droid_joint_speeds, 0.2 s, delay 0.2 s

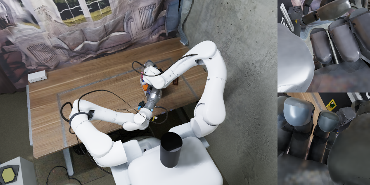R joints 65 -35 -138 -134 -20 -71 56, 522 -200 251, 1 -63 -78, -100 6 -7, 24, tips -48 -148 231, -46 -180 230, -8 -128 156, 13 -124 144, 20 -139 139. L joints -23 23 128 -128 123 38 -66, 423 -144 265, 95 8 -29, 22 -85 48, 93, tips -70 123 226, -70 230 222, -16 144 139, 0 148 130, 17 150 126. Camera -195 170 1238, 52 -19 -83, -34 -94 0

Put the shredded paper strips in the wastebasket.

[0.24, -0.09, 0.08, -0.05, 0.09, 0.19, 0.13, 0.73, 0.000, 0.000, 0.000, 0.000, 0.000, 0.000, 0.000, 0.000, 0.000, 0.000, 0.000, 0.000, 0.000, 0.000, 0.000, 0.00, 0.00, 0.00, 0.00, 0.00, 0.00, 0.00, 0.00, 0.000, 0.000, 0.000, 0.000, 0.000, 0.000, 0.000, 0.000, 0.000, 0.000, 0.000, 0.000, 0.000, 0.000, 0.000]
